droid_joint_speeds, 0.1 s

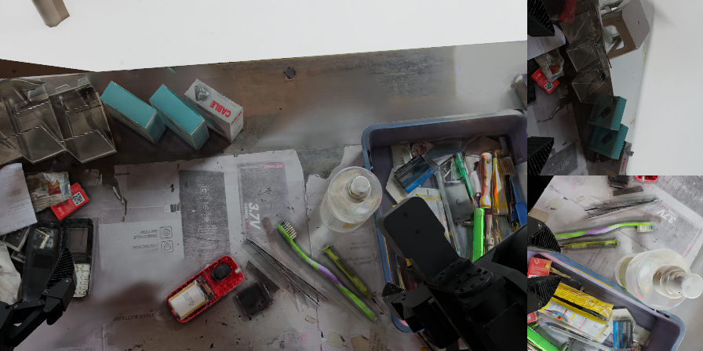R joints 10 -35 22 -133 -111 83 -87, 181 -138 112, 18 11 -98, 53 -85 1, 26. L joints 55 13 26 -135 15 22 -26, 272 327 151, 79 -23 -56, -27 -96 3, 105. Camera 170 44 916, 20 -2 -98, -8 -100 0

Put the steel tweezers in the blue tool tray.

[-0.94, -0.29, 1.24, 0.20, -0.19, -0.81, -0.23, 0.76, 0.00, 0.00, 0.00, 0.00, 0.00, 0.00, 0.00, 0.00]
